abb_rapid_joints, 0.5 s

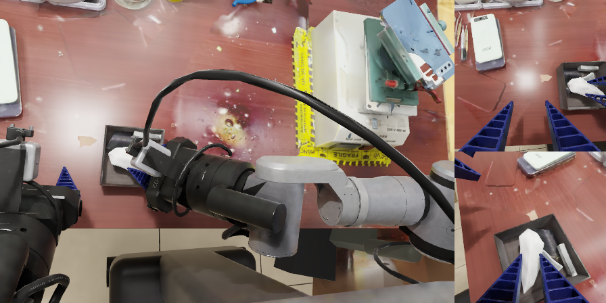R joints -38 -18 77 -104 -10 53 -60, 232 166 49, 29 65 -70, 91 -41 -1, 26. L joints 48 37 1 -146 19 45 75, 214 299 113, 64 -6 -77, -9 -100 0, 49. Camera 154 199 710, 14 -29 -95, -4 -96 28
T_ROB_R: MoveAbsJ [-37.9,-18.1,76.8,-104.1,-9.6,52.5,-60.0], vmax, fine, tool0;
T_ROB_R: g_MoveTo 26.2;
T_ROB_L: MoveAbsJ [48.1,37.2,1.2,-146.2,19.3,45.5,74.8], vmax, fine, tool0;
T_ROB_L: g_MoveTo 48.9;

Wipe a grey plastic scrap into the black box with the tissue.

T_ROB_R: MoveAbsJ [-38.8,-18.0,77.7,-103.6,-9.6,52.5,-58.9], vmax, fine, tool0;
T_ROB_R: g_MoveTo 41.2;
T_ROB_L: g_MoveTo 50.2;
